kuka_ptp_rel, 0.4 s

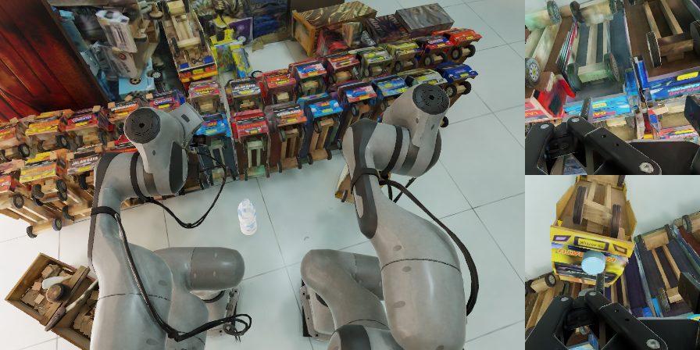R joints -7 -51 -6 -150 -2 118 -4, 365 -283 402, 34 -1 -94, 10 99 2, 74. L joints 2 -63 8 -160 5 126 6, 352 259 400, 49 1 -87, -1 100 1, 87. Camera -155 21 1142, 48 2 -88, 4 -100 0

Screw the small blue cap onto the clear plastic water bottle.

R: PTP_REL {A1 -1.79, A2 12.20, A3 -0.63, A4 12.59, A5 -0.94, A6 -10.93, A7 2.16}
R: GRIP(49.7)
